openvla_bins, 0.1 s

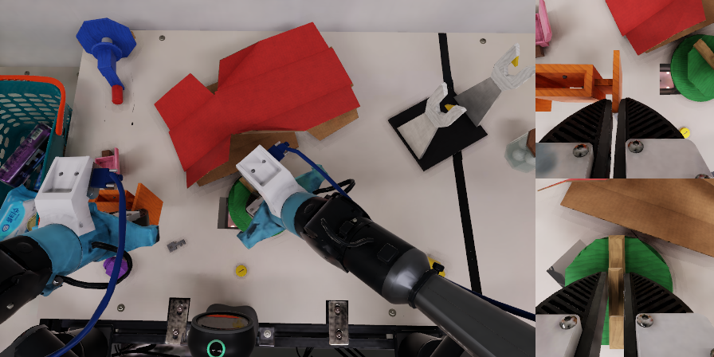R -9 27 643, -36 -12 93, 73 -66 19, 12. L -199 58 556, 20 -14 97, 98 0 -21, 4. Camera 700, -1 -27 -96

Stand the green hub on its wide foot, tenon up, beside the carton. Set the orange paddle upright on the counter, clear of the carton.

128 128 128 128 128 128 0 120 130 131 133 126 134 0
